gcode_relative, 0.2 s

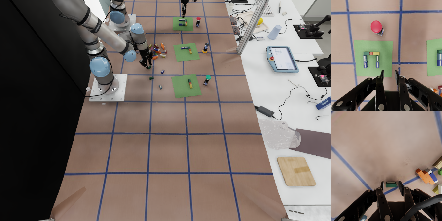R 277 -170 24, 15 -9 -98, 53 85 0, 45. L 560 298 133, 0 0 -100, -2 -100 0, 35. Camera 416 -1107 1033, 0 47 -88, 100 1 0

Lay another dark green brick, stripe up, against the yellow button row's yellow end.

T1 G91 G1 X0.0 Y0.0 Z0.0 A0.0 B0.0 C0.0 S44.7
T2 G91 G1 X0.0 Y0.0 Z0.0 A0.0 B0.0 C0.0 S34.4
